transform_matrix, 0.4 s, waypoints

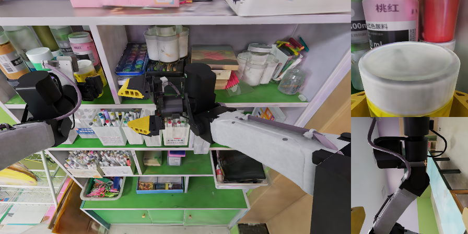R 371 126 360, -9 100 -1, -2 -1 -100, 94. L 548 309 350, 100 -4 2, -4 -100 0, 65. Camera 72 8 617, 73 0 -69, 0 -100 -1
right matrix: 0.996 -0.021 -0.090 0.371 0.090 -0.008 0.996 0.126 -0.021 -1.000 -0.006 0.360; gripper: 0.094
left matrix: -0.015 -0.044 0.999 0.548 0.005 -0.999 -0.044 0.309 1.000 0.005 0.015 0.350; gripper: 0.065

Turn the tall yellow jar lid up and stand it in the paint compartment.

right matrix: 0.996 -0.019 -0.091 0.371 0.091 -0.008 0.996 0.126 -0.019 -1.000 -0.006 0.360
left matrix: -0.005 -0.041 0.999 0.547 0.011 -0.999 -0.041 0.310 1.000 0.011 0.005 0.329; gripper: 0.052
